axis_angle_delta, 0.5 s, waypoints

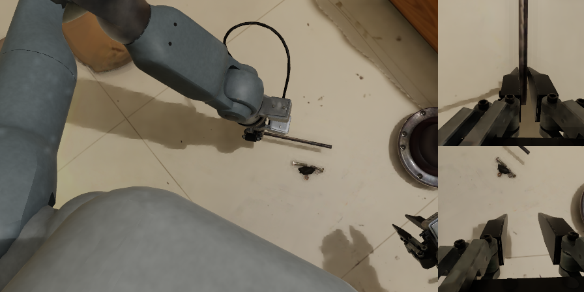R 280 -299 239, 25 46 -85, 89 -46 0, 32. L 356 29 64, 6 -23 -97, -96 -26 0, 9. Camera 103 15 1207, 15 8 -99, 45 -89 0

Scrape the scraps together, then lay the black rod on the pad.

right position: 0.0 0.0 0.0; gripper: 3.2
left position: 0.9 1.9 1.1; rotation: -0.11 -0.19 0.98 2.9; gripper: 0.0
